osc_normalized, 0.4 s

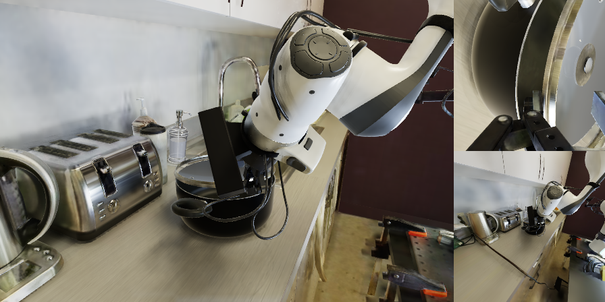R 517 126 148, 45 -52 -73, 48 -54 69, 46. Camera 327 646 396, 38 -87 -33, -92 -40 0

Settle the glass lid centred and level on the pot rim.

[-0.007, 0.009, 0.009, -0.126, -0.109, 0.000, -0.06]
